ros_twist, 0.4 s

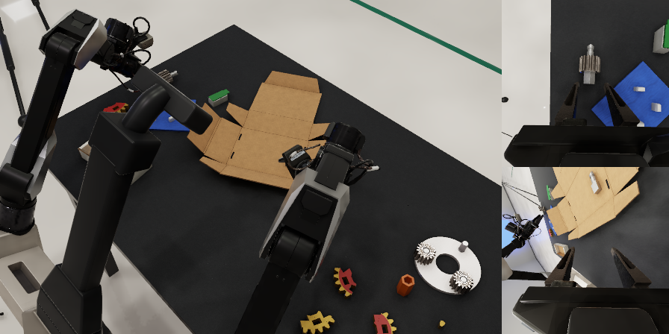R 423 -86 150, 18 67 -72, -4 -72 -69, 67. L 465 498 53, 66 -2 -75, -2 -100 1, 43. Camera -106 -516 964, 45 47 -76, 72 -69 0

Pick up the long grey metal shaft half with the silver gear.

right_twist: {linear: {x: 0.000, y: 0.000, z: 0.000}, angular: {x: 0.00, y: 0.00, z: 0.00}}
right_gripper: {position: 0.068}
left_twist: {linear: {x: 0.015, y: 0.003, z: -0.025}, angular: {x: 0.02, y: 0.01, z: -0.04}}
left_gripper: {position: 0.043}
